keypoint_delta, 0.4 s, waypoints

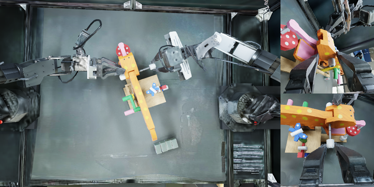R 88 659 130, -72 67 -20, -36 -11 93, 16. L -25 659 117, 99 15 2, 14 -90 -41, 39. Camera 846, 6 100 5, 100 -6 0

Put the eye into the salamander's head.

R498500499493496516505500486 L500501499494533518506462486
